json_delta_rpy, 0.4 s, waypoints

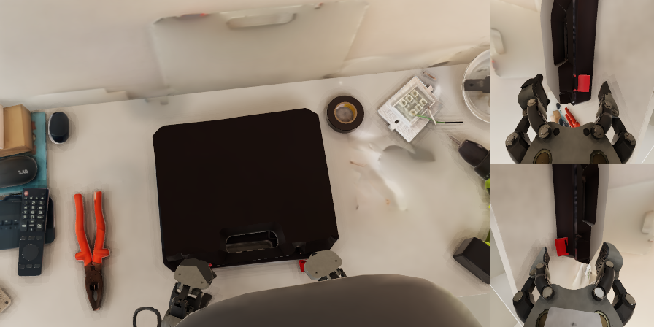R 226 -101 58, 79 45 -42, 47 -1 88, 93. L 232 86 63, 77 -48 -41, -47 1 -88, 95. Camera 189 20 1020, 24 -3 -97, -11 -99 0

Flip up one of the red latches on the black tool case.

{"right": {"position": {"x": -0.7, "y": 0.0, "z": -0.2}, "grip": 0.78}, "left": {"position": {"x": 17.8, "y": -3.4, "z": -11.4}, "rotation": {"roll": -0.1, "pitch": 0.1, "yaw": 0.0}}}
